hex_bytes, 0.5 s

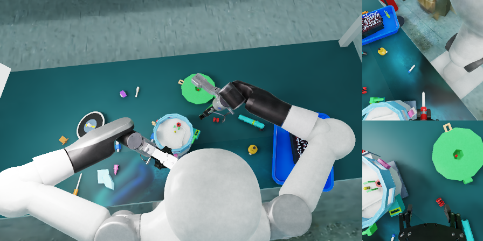R 102 1101 469, -25 95 20, 71 4 70, 69. L -53 1059 231, 52 84 -15, -49 15 -86, 12. Camera 1260, -1 93 36, 100 1 0

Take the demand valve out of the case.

8008008008008008000006A08D7A84848905608FFF
